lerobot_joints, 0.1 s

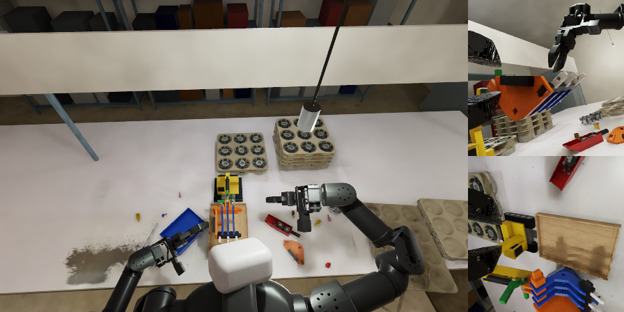R joints -84 -74 68 -112 25 -50 47, 452 -176 318, 39 49 -78, -19 87 46, 30. L joints 15 47 2 -110 -71 -42 30, 383 124 248, 45 -88 16, 32 0 -95, 35. Camera -57 16 1258, 64 -3 -77, -5 -100 0
{"right_j1.pos": -84.1, "right_j2.pos": -73.9, "right_j3.pos": 68.4, "right_j4.pos": -112.1, "right_j5.pos": 25.1, "right_j6.pos": -50.0, "right_j7.pos": 47.2, "right_grip.pos": 33, "left_j1.pos": 15.0, "left_j2.pos": 46.8, "left_j3.pos": 2.0, "left_j4.pos": -110.3, "left_j5.pos": -71.2, "left_j6.pos": -42.0, "left_j7.pos": 29.7, "left_grip.pos": 38}

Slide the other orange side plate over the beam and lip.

{"right_j1.pos": -83.6, "right_j2.pos": -74.1, "right_j3.pos": 68.4, "right_j4.pos": -112.7, "right_j5.pos": 25.5, "right_j6.pos": -49.8, "right_j7.pos": 47.3, "right_grip.pos": 33, "left_j1.pos": 15.0, "left_j2.pos": 46.8, "left_j3.pos": 2.0, "left_j4.pos": -110.2, "left_j5.pos": -71.1, "left_j6.pos": -42.2, "left_j7.pos": 29.8, "left_grip.pos": 39}
